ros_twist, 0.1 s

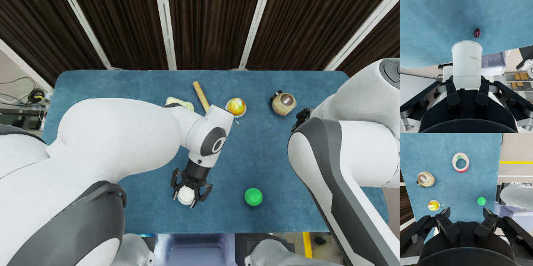R 332 -247 320, 0 1 -100, -100 -1 0, 85. L 190 62 125, -75 33 -58, -38 -92 -3, 52. Camera 152 18 884, 34 0 -94, 4 -100 1

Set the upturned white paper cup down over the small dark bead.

right_twist: {linear: {x: 0.000, y: 0.000, z: 0.000}, angular: {x: 0.00, y: 0.00, z: 0.00}}
right_gripper: {position: 0.085}
left_twist: {linear: {x: -0.009, y: -0.027, z: -0.005}, angular: {x: 0.01, y: -0.01, z: 0.08}}
left_gripper: {position: 0.052}
